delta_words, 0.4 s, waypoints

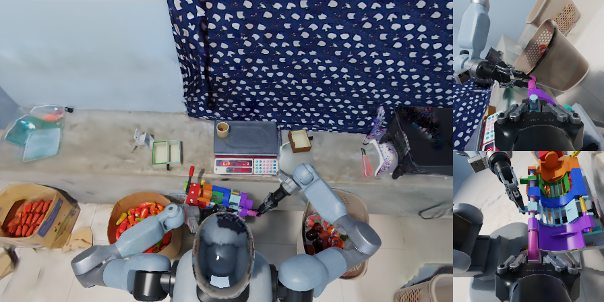R 152 1273 429, -66 64 -39, 5 57 82, 24. L 41 1247 422, 91 37 19, -24 83 -50, 18. Camera 1334, 0 85 52, 100 0 0

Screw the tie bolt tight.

R left 2 tipaway 0 close 24 L down 1 near 1 tipaway 0 close 1
